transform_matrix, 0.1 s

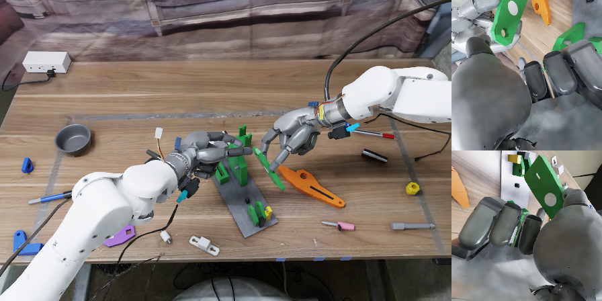R 468 -84 196, -66 45 -61, -73 -21 65, 36, tips -44 -139 236, -43 -189 237, -14 -141 137, 7 -140 130, 21 -146 122. L 482 -20 230, -3 -93 -38, 72 24 -65, 55, tips -66 139 221, -66 206 221, -25 149 131, -6 151 126, 10 156 118. Camera 37 28 877, 57 -1 -82, -3 -100 0
right matrix: -0.162 -0.735 -0.659 0.468 -0.871 -0.207 0.446 -0.084 -0.464 0.646 -0.606 0.196; gripper: 0.036; thumb: -0.044 -0.139 0.236; index: -0.043 -0.189 0.237; middle: -0.014 -0.141 0.137; ring: 0.007 -0.140 0.130; little: 0.021 -0.146 0.122
left matrix: -0.691 0.722 -0.026 0.482 0.289 0.244 -0.926 -0.020 -0.662 -0.647 -0.377 0.230; gripper: 0.055; thumb: -0.066 0.139 0.221; index: -0.066 0.206 0.221; middle: -0.025 0.149 0.131; ring: -0.006 0.151 0.126; little: 0.010 0.156 0.118

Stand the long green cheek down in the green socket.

right gripper: 0.000; thumb: -0.044 -0.138 0.237
left matrix: -0.686 0.726 -0.040 0.479 0.294 0.227 -0.928 -0.034 -0.665 -0.649 -0.370 0.224; gripper: 0.054
